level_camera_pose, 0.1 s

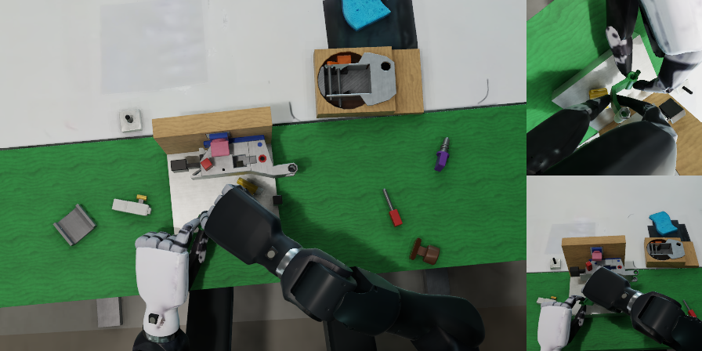R -61 1129 81, -20 92 34, -86 -33 40, 3, tips 7 102 170, 9 127 182, -6 94 121, -25 98 124, -43 98 120. L -90 1131 74, 54 39 75, -16 -83 54, 11, tips 4 119 162, 5 157 166, 14 113 108, 34 116 106, 51 119 104. Camera 1218, 0 99 13, 100 0 0
R485782270480592534414467540003t500500500i500500500m500500500r500500500l500500500 L477783269554539575484417554011t500500500i500500500m500500500r500500500l500500500

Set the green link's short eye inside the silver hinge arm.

R485782270480592534414467540000 L477783269554539575484418554027
